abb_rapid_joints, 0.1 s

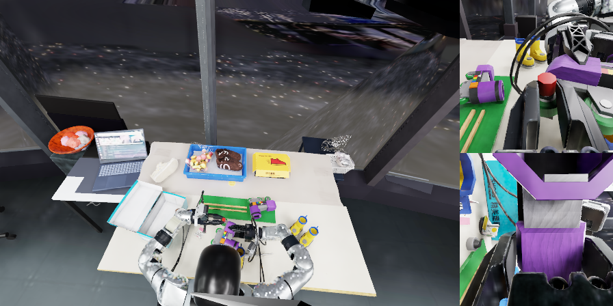R joints -63 -59 63 16 -42 -62 -34, 252 -12 161, -4 100 -3, 0 3 100, 51. L joints -43 55 -30 2 -60 5 -62, 288 29 178, 5 -100 -4, -100 -5 0, 14. Camera -85 -15 1019, 67 5 -74, 11 -99 3
T_ROB_R: MoveAbsJ [-62.7,-59.2,63.3,15.9,-42.1,-62.5,-33.6], vmax, fine, tool0;
T_ROB_R: g_MoveTo 51.1;
T_ROB_L: MoveAbsJ [-42.7,55.4,-30.2,1.7,-59.6,5.4,-61.9], vmax, fine, tool0;
T_ROB_L: g_MoveTo 13.9;

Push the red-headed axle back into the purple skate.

T_ROB_R: MoveAbsJ [-62.5,-59.0,63.0,16.0,-42.5,-62.5,-34.4], vmax, fine, tool0;
T_ROB_R: g_MoveTo 10.5;
T_ROB_L: MoveAbsJ [-41.8,55.8,-31.2,1.6,-58.7,5.7,-61.0], vmax, fine, tool0;
T_ROB_L: g_MoveTo 0.0;
